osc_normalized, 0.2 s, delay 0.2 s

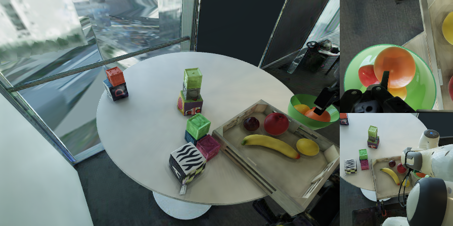R 358 -178 137, -7 -10 -99, 19 98 -11, 75. Camera 324 438 505, 58 -38 -72, -55 -83 -1

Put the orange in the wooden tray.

[0.015, -0.031, -0.012, -0.012, -0.004, -0.063, -0.72]
